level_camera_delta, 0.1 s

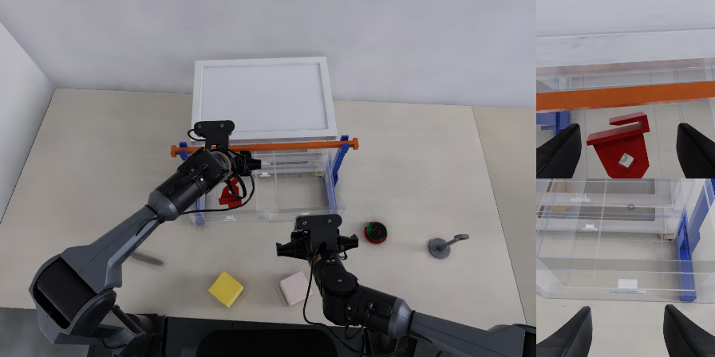R 90 731 214, -11 69 72, 99 4 11, 48. L -90 709 366, 7 85 52, 100 -6 -3, 64. Camera 937, 0 91 41, 100 0 0

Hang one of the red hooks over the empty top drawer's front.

R500502502501499497501 L495520501491482504501
